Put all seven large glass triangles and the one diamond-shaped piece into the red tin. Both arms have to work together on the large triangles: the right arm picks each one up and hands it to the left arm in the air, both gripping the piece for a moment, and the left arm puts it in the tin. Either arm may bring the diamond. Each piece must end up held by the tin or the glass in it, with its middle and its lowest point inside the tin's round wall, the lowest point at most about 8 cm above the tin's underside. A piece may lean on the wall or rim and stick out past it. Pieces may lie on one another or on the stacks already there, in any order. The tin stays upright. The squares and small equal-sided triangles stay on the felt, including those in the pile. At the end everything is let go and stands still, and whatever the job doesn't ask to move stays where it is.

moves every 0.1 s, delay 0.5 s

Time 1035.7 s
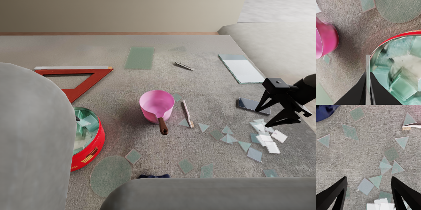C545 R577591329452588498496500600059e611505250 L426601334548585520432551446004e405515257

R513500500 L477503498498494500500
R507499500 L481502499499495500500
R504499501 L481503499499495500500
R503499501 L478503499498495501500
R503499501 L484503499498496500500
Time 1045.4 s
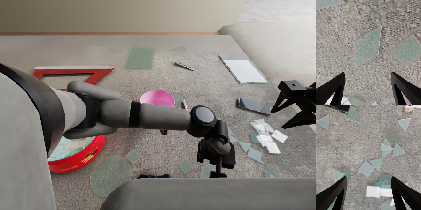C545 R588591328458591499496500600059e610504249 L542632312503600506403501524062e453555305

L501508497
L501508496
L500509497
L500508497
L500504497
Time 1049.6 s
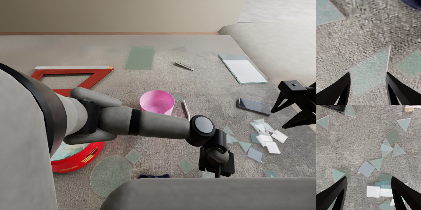C545 R588591328458591499496500600059e610504249 L541634307504600505403503523047e452556304

L460486511500488501500
L460492511500489501500
L461493511500489500500e475473478
L461494510500489500500e477472477
L459496510501489501500
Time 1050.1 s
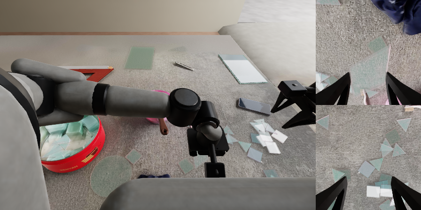C545 R588591328458591499496500600059e610504249 L527611310502600505400502499047e437540301

L472497506500493500500
L472497505500493500500
L469496505500492500500
L460496508500490501500e486475474
L472497505499493500500e493479482
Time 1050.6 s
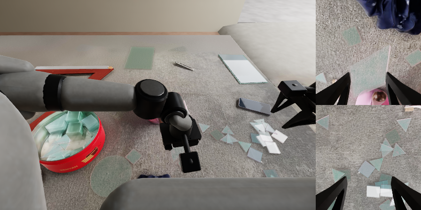C545 R588591328458591499496500600059e610504249 L508609314501600505402502482047e424529291

L472496507500493500500
L467496508501492500500
L460497507500490501500
L471497505500493501500
L472496506500493500500
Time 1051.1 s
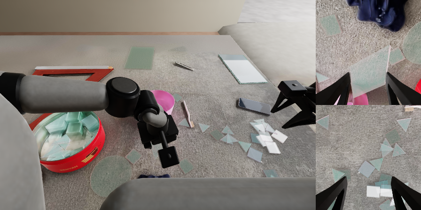C545 R588591328458591499496500600059e610504249 L494609316501600504405502469047e417521281

L468496506500492499500
L459496508500489500500
L471495508500492501500
L473494508501493500500
L469495508500493500500e500488486
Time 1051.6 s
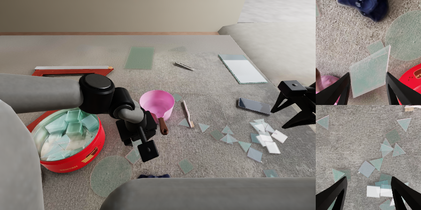C545 R588591328458591499496500600059e610504249 L479608319500600503409502459047e413515271

L460495509500490500500
L472495507501493500500
L474495506501493500500
L469495507500492500500
L460494509500490500500
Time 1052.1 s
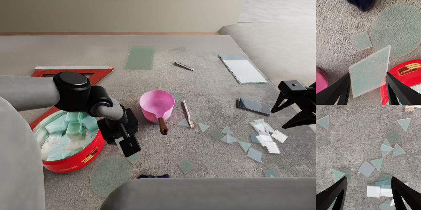C545 R588591328458591499496500600059e610504249 L465608321501600502415502448047e411512264

L473495507501493500500
L475496506501493500500
L470496506500492499500
L461496508500490500500
L472496505500492500500
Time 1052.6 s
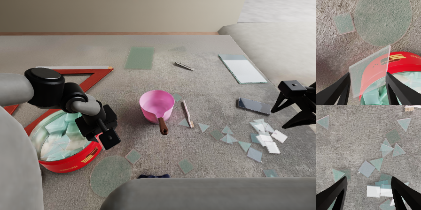C545 R588591328458591499496500600059e610504249 L449608324500600502423501437047e411509259

L476497505500493499500
L471496506500492499500
L461496508500490500500
L473496505500493500500
L475497505500493499500
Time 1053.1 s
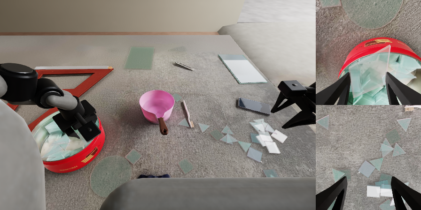C545 R588591328458591499496500600059e610504249 L433607327499600502432501427047e410507255

L471496506500492499500
L462496508501490500500
L476497505500494499500
L480498504500495499500
L479497505500495499500
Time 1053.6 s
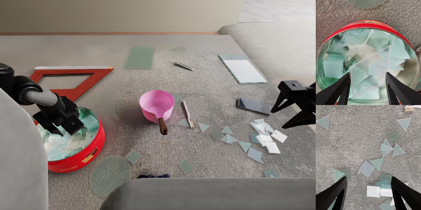C545 R588591328458591499496500600059e610504249 L419607329500600501441500419047e410508255

L479496506500494500500
L485497505500495500500
L489498504500497499500
L491498503500498499500
L492497503500498500500
